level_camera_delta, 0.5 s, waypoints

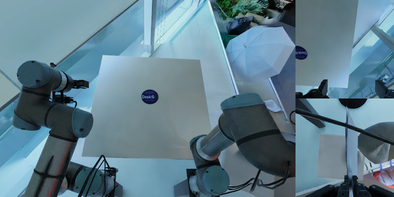R 780 850 299, -1 100 0, 30 0 95, 9. L -310 663 445, -2 89 46, -100 0 -4, 87. Camera 1087, 2 86 50, 100 -2 0

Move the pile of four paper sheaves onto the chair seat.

R508502464500508500491 L500500500500500500501
